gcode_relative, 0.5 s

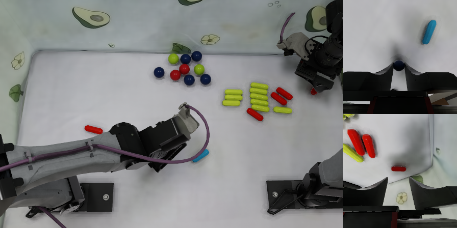R 313 -383 58, 2 -2 -100, 86 -50 2, 66. L 110 79 29, 26 -31 -91, -76 -65 0, 33. Camera -52 54 819, 33 -1 -94, -1 -100 0

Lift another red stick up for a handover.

T1 G91 G1 X2.1 Y0.0 Z-39.1 A0.0 B-0.3 C-0.1 S65.6
T2 G91 G1 X2.3 Y-5.4 Z11.3 A-1.4 B-0.7 C0.0 S51.9
